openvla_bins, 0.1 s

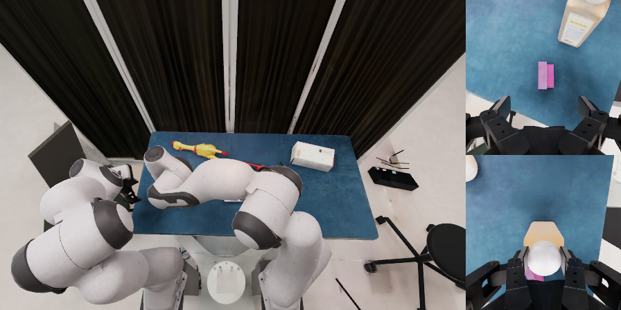R -273 163 1101, -2 51 86, 1 86 -51, 38. L -440 166 1120, 30 37 88, 36 81 -47, 85. Camera 1197, 2 -51 -86

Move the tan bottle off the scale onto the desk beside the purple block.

128 128 128 128 128 128 21 128 128 128 128 128 128 255
